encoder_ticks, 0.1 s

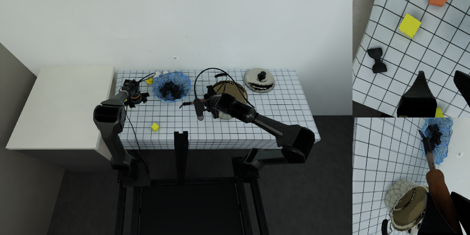R joints 51 75 -62 -27 53 -41, 257 -98 276, 57 16 -81, 78 21 59, 30. L joints -8 105 -66 9 44 -39, 372 268 94, 22 6 -97, 41 -91 4, 50. Camera -197 43 1008, 46 1 -89, -3 -100 -2
2628,2900,1345,1743,2654,1578,30,1955,3241,1302,2149,2550,1608,50

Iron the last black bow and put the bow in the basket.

2628,2900,1345,1743,2654,1578,0,2007,3214,1360,2161,2525,1615,51
